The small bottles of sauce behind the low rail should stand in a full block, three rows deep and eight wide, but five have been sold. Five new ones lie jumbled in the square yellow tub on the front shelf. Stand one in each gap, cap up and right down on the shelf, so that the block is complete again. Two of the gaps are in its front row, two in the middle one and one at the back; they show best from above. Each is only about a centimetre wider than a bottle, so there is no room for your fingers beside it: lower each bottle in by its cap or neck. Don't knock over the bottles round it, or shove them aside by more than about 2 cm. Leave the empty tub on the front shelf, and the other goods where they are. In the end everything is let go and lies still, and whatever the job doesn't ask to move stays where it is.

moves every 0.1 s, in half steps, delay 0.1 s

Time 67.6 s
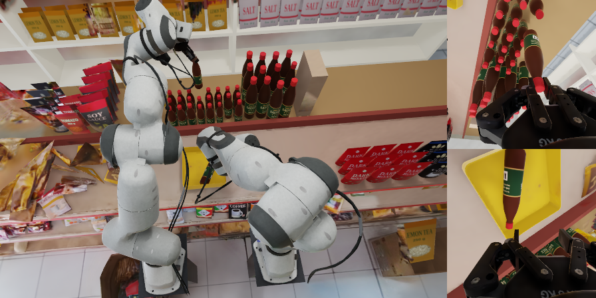C562 R484773388459585533415451521068e535642292 L467713472538590522450500587019e442661337

R493536486470516473500
R494538487471516471500
R495530491477512478500
R496524494480510479500e498502532
R497518497485506483500
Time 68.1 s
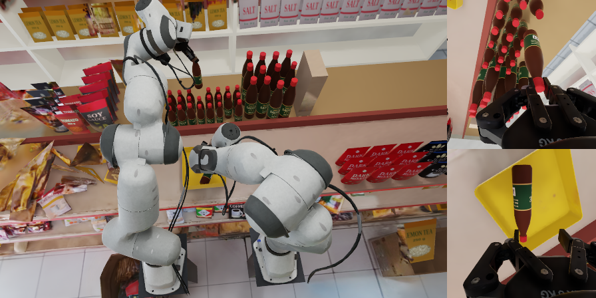C562 R483779385478596517412473538068e534642298 L467713472538590522450500587019e442662337

R497516497488504487500
R495514496490504487500
R496508499493502491500
R496508499488500487500
R495510491485500483500
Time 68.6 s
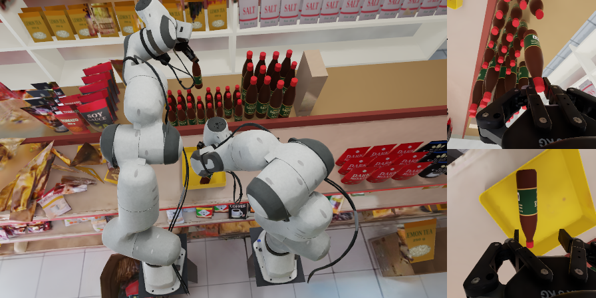C562 R482783384490599508411487543068e537643307 L467713472538590522450500587019e442662337

R497508501487502484500
R504506506492502488500
R502502501497500492500
R495500496
hold
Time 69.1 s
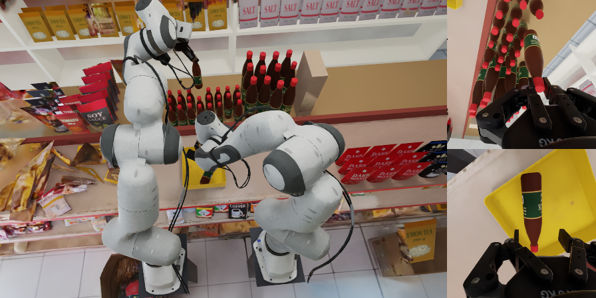C562 R481784384500600500410500544068e546645320 L467713472538590522450500587019e442662337

R504502501
hold
hold
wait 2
R495524485500494500487 L500530500
R490548470500490500487 L499560502
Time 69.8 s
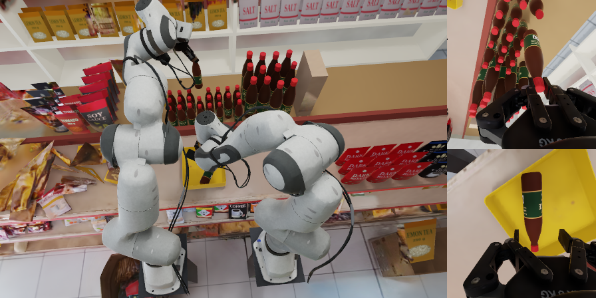C562 R482785383500600500410500544067e547645321 L467714472538590522450500587019e442662337

R486558466499490502489 L500570504
R493550484502494501500 L505564504
R495544496502496501500 L504560501
R494546493 L502568501503500499490
R496544499 L501570503
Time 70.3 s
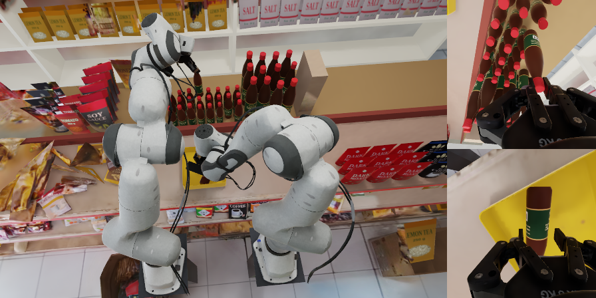C562 R479798377500600500407500537055e547650332 L467731472537590522450500587019e443663338

R499540504 L502566501
R497536503 L502564501
R499522504 L504566501
R499506504 L504564501
L502558501
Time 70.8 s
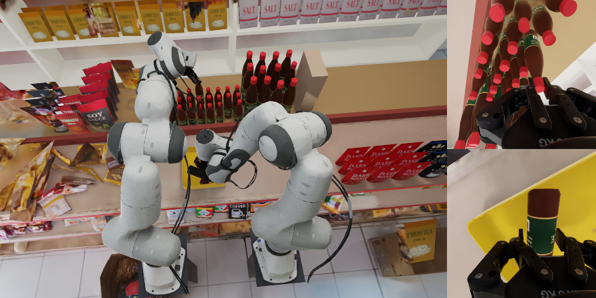C562 R479806377499600500407499537055e546655340 L467749473537590522450499586019e445665341

L501538503
L502528501
L502524501
L500528500
L502524501
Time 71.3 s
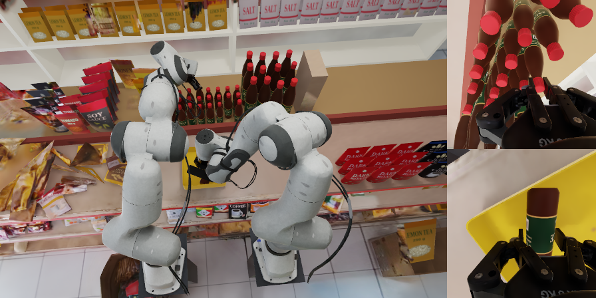C562 R479806377499600500407499537055e546655340 L468760473537590522450499586019e445668343

L502516501
L502512501
L500514500
L502516501
L502516501
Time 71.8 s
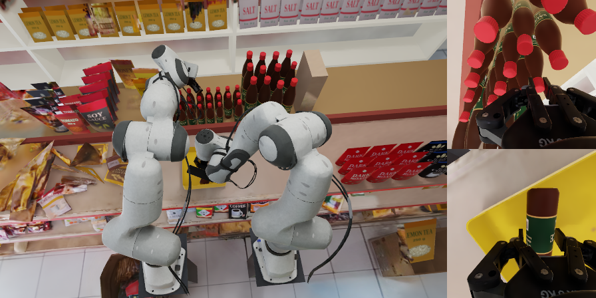C562 R479806377499600500407499537055e546655340 L468764473537590522450499586019e445670344

L502508501
L500504500
L501504498
L501504498
L501504498
L500504500
L499504497
L499504497
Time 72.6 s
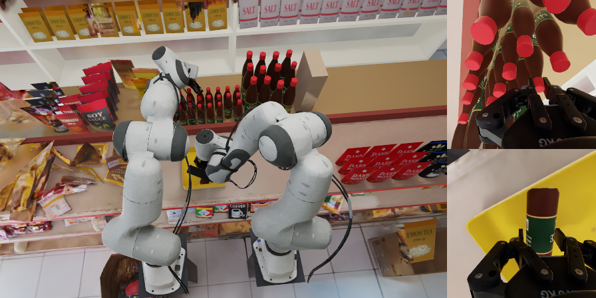C562 R479806377499600500407499537055e546655340 L468765473538590523450499587019e445670345

L499504497
L499504497
L499504497
R500500500500500500460 L499504497500500500527
R500500500500500500460 L499504497500500500527
R500500500500500500460 L499504497500500500527
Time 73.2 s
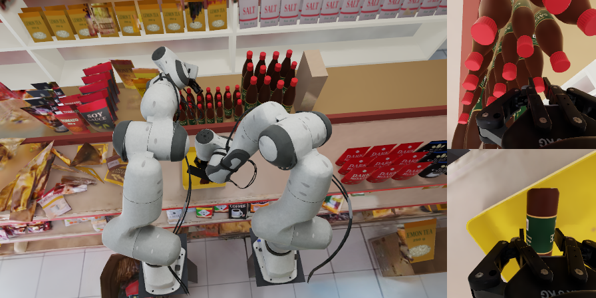C562 R479806377499600500407499537048e546654340 L468765473538590523450499587023e445670345

R500500500500500500460 L501496503500500500518
R499476502500500500460 L501482503500502500508
R499452502500500500460 L500474500
R499420502 L497456497
R499406497 L498442495
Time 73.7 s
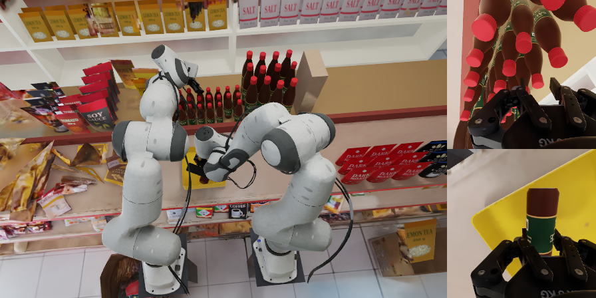C562 R479799378499600500407499537044e547652335 L468762473538589523451499587045e445669344

R499440497498454499490 L501442481499494502500
R501482498498410499490 L503454467499488502500
R498508499497400503490 L506464453499484502500
R501502509499400504490e527508524 L503464450499484502500
R496496505502400501490e518506514 L501464449499484502500
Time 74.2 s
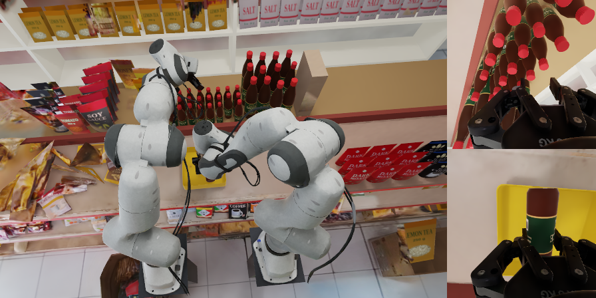C562 R479790378500600500403500475044e550647327 L469749467536590526443499582045e445660335

R494496500500400500490 L501464449499482502500
R499498504499400502490 L503464450499482502500
R501500507497400501490 L504464448500484500500
R499482504496438516490e552510510 L503464450500484500500
R493462501491474529490e575508496 L501464449499484502500
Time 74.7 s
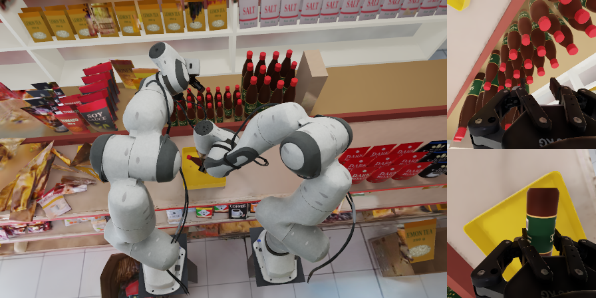C562 R478789378497600499464497407044e563651332 L470738453532590531430500572045e442649318

R500454506489484537490 L503464450499484502500
R495456502489484537490 L503464450499482502500
R493456506489484537490 L501464449499482502500
R495458507493484534490 L503464450499484502500
R493458508492484536490 L503464450500484500500
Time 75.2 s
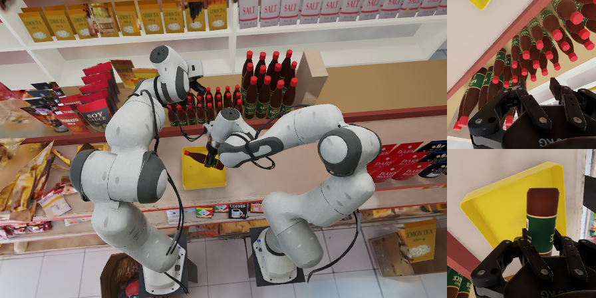C562 R478779379469594489480482404044e585659333 L472729441527590534421500562045e437643305

R494458509494484536490 L503466450500482500500
R496458511494484536490 L506464448500482500500
R495458513496486537490 L503464450499484502500
R492458514496486537490 L503464450499484502500
R494460515496486537490 L502464451499482502500
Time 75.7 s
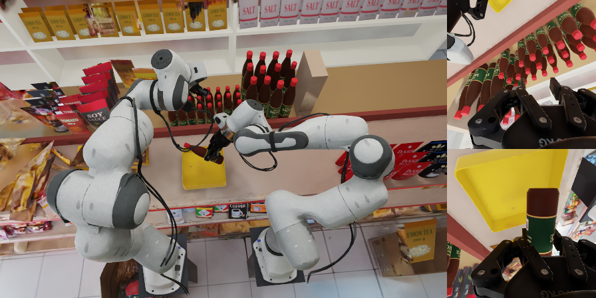C562 R477768382442579479501475403044e608679334 L473719429522590538413501549045e430640291

R496460516498488538490 L503464450500482500500
R495460517500488539490 L501466449499484502500
R496460516500488539490 L501466449499484502500
R495460517498490538490 L503464450499482502500
R493462519500492539490e518580503 L503466450500484500500
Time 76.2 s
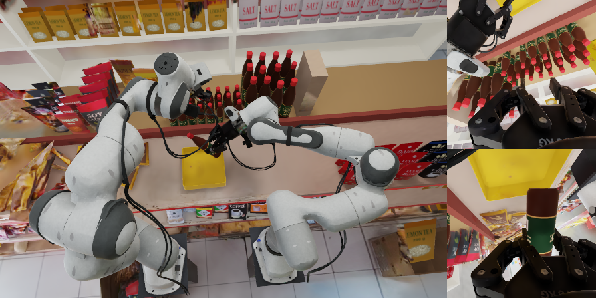C562 R476757386422555471519478404044e620702333 L475709416515590540406501535045e425640277

R493462517501492539490e510572502 L501470449500484500500
R494462519501492539490 L502490447500490500500
R495460522501492539490 L504508443
R494464521501494539490e497558507 L504522443
R493464519501496539490e494536510 L503520445
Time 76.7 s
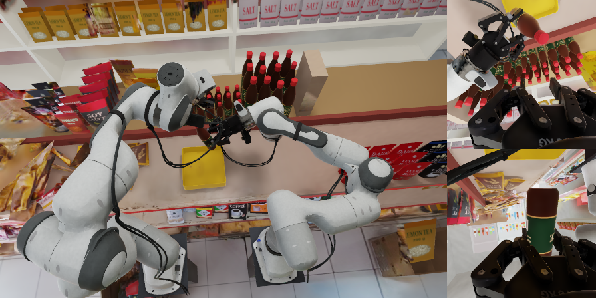C562 R475747392409525467531489406044e623723333 L476705402512590541404501527045e422642266

R495478513502498522490 L503514467
R496484509501498524490 L500510478
R495482507502498533490 L499510480
R497490507498498527490e495520507 L503518486
R499502502499498508490e497460512 L503522499
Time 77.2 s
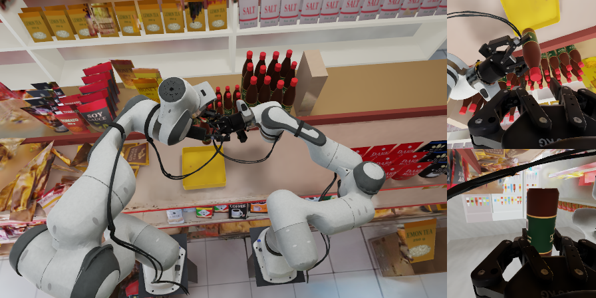C562 R474741395406501466534499406044e622733334 L477709394512590541404501527045e419644259

R498496499 L502524512
R494492500 L502518512
R494504500e498480506 L501514507
R497504501e497462507 L501514507
R497496501 L501516507
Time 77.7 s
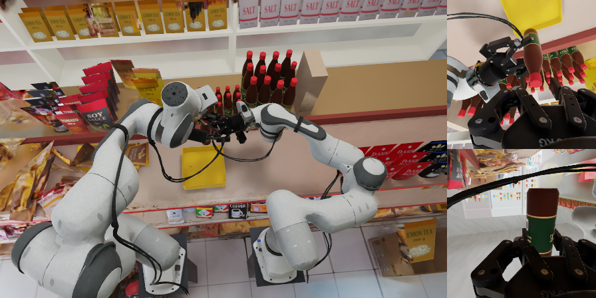C562 R475742395406499465535500406044e622727335 L478714395512590541404501527045e420644260

R497494501 L501514507
Re496470505 L500510504
R502506501e497464503 L499504504
L499502502
R496496499
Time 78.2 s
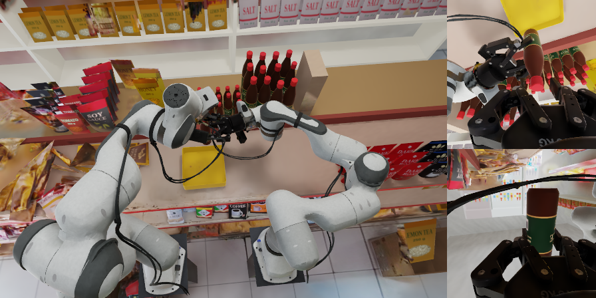C562 R475741395406500465535500406044e621719336 L478716396512590541404501527045e421643262

hold
hold
hold
hold
hold
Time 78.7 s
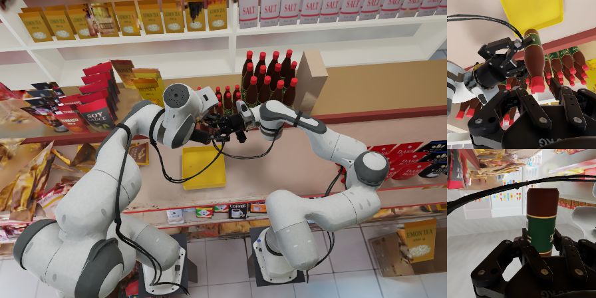C562 R474741395406500465535500406044e621718337 L478716396512590541404501527045e421643262

hold
hold
hold
L501500498501500503460
L500500494503500503460
L500500494504498501460
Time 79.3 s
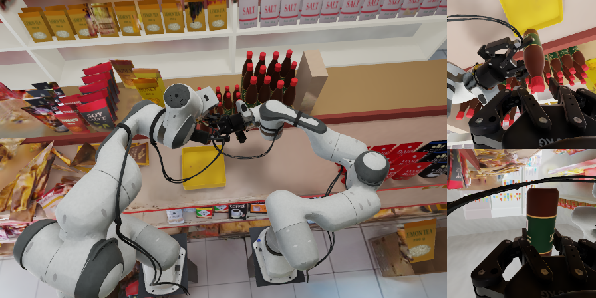C562 R474741395406500465535500406044e621718337 L479716396511590542404500527037e421643262

L497498497502498501468
L498498499500500500478
L499498497499500502479
L499498497499500502479
L499498497500500500479
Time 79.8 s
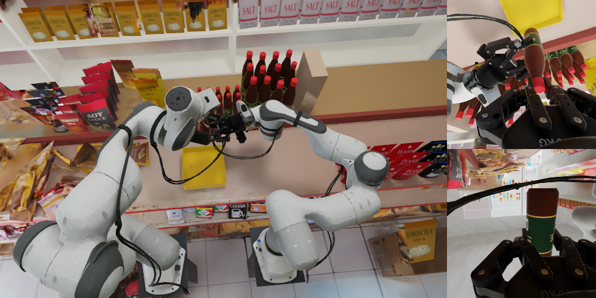C562 R474741394406500465535500406044e621718337 L479716396511590543403499526021e421644261

R500500504 L500498500
R500500504
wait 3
R501502503500502500525
R501502503500502500525
R507502503500500500525e498476499
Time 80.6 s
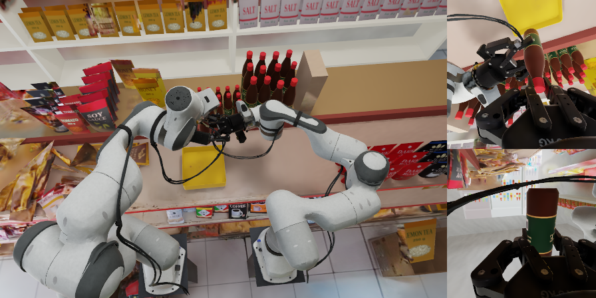C562 R474741395406500465535500406047e621718337 L478716396511590543403499526021e421644261

R512500498500498500518e499470497
R537498509500498500509
R556498516 L501500503
R557500514
R556502501e514478471 L508500516500506500490
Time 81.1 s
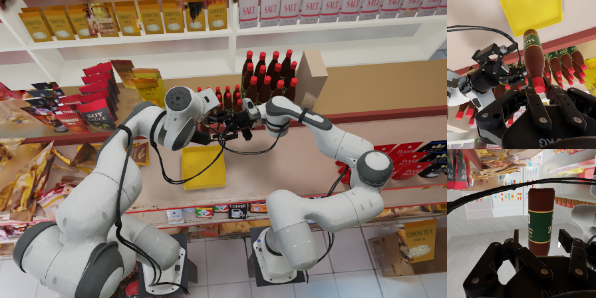C562 R483741399406499466534499406069e622713334 L479716396511590543403499526021e421644261

R554500494e512472470 L515500532500510500490
R552500495 L515500532498506499490
R544498481 L520498542498510499490
R532500468 L528494554500516500490
R533502466 L528496563500514500490
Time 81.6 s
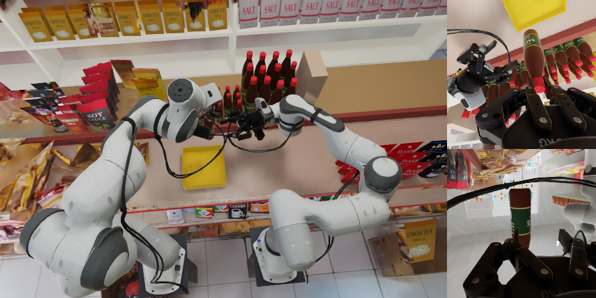C562 R495741398406499465535499406069e625709326 L483716403514590542406499534021e424642269

R534500464 L530498564498514499490
R522500461 L532494560498516499490
R512500464 L526494558498516499490
R506500479 L528498559500514500490
R502500490 L530494560499516497490
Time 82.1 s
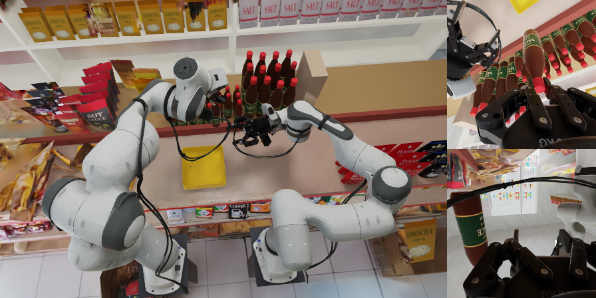C562 R502741391406499465535499406069e629708318 L490715419520590539412499547021e431640286

R498502495 L527496561498514499490
R498502495 L529498561498516499490
L531496562500516500490
L527494556498514499490
L524496553497514501490
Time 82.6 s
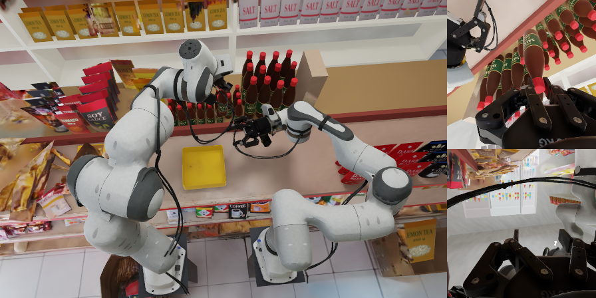C562 R502741390406499465535499406069e629708317 L498714436526590535420500560021e439642301

L524496548498514499490
L519498544500510500490
L514500536500508500490
L512496524498506499490
L507498520498504499490
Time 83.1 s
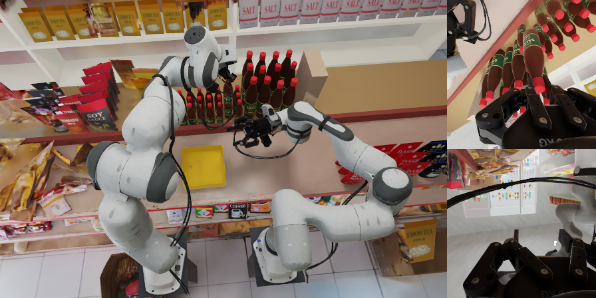C562 R502741390406499465535500406069e629708317 L504713445530590532426501568021e445646311

L505500519500504500490
L507500516
L507500516500504500490
L506500513
L507500516498504499490
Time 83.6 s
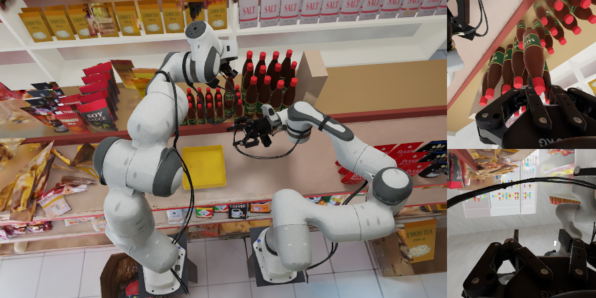C562 R502741390406499465535500406069e629708317 L505713449531590532428500570021e447648315

L504500510
L501500507
hold
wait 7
L497530503
L494560504501498503490
